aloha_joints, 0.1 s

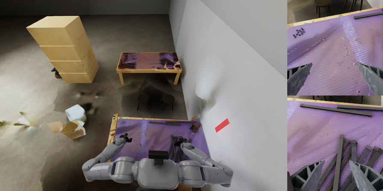R joints -89 -24 38 -99 74 15 -18, 333 -289 210, 49 13 -86, 17 -98 -6, 43. L joints 96 -25 -52 -100 -63 20 11, 354 287 230, 54 -17 -83, -28 -96 2, 83. Camera -58 67 1539, 63 4 -78, 5 -100 -1
[1.681, -0.441, -0.905, -1.744, -1.099, 0.357, 0.200, 1.00, -1.551, -0.410, 0.669, -1.728, 1.300, 0.267, -0.319, 0.52]

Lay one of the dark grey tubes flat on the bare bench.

[1.681, -0.441, -0.905, -1.744, -1.099, 0.357, 0.200, 1.00, -1.577, -0.461, 0.688, -1.690, 1.447, 0.303, -0.421, 0.51]
